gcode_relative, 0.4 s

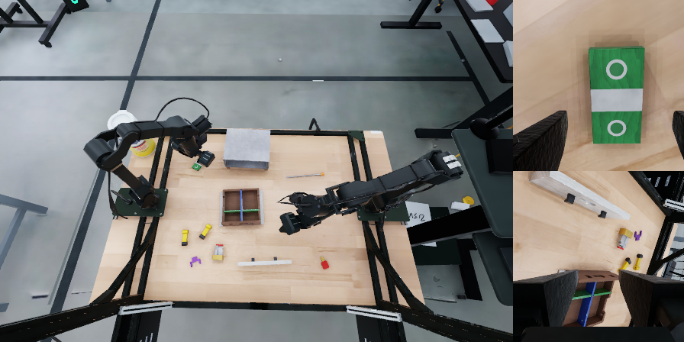R -124 -83 169, -27 64 -72, -29 65 70, 42. L 193 289 47, 0 1 -100, -49 -87 0, 55. Camera -243 14 920, 40 1 -92, 2 -100 0

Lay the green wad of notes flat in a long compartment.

T1 G91 G1 X0.0 Y0.0 Z0.0 A0.0 B0.0 C0.0 S42.4
T2 G91 G1 X0.1 Y-0.5 Z-14.1 A-0.4 B-0.4 C0.7 S55.6
